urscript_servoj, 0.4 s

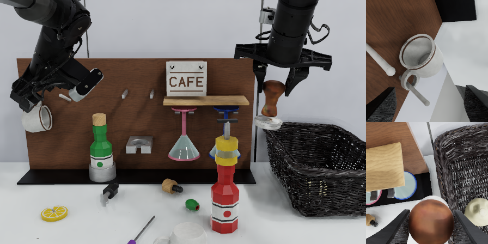R joints 22 116 -109 -16 57 37, 508 -156 222, 53 0 -85, -17 -98 -11, 43. L joints -14 125 -110 43 57 77, 553 305 196, 53 47 -71, -85 37 -38, 66. Camera -185 29 355, 96 -2 -28, -2 -100 0
servoj([0.3850, 2.0307, -1.8990, -0.2706, 0.9944, 0.6538]) # right
rq_move(145) # right
servoj([-0.2482, 2.1747, -1.9130, 0.7587, 0.9986, 1.3367]) # left
rq_move(86) # left

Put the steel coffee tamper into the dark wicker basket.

servoj([0.2779, 2.0487, -2.0164, -0.2382, 1.0397, 0.6123]) # right
rq_move(172) # right
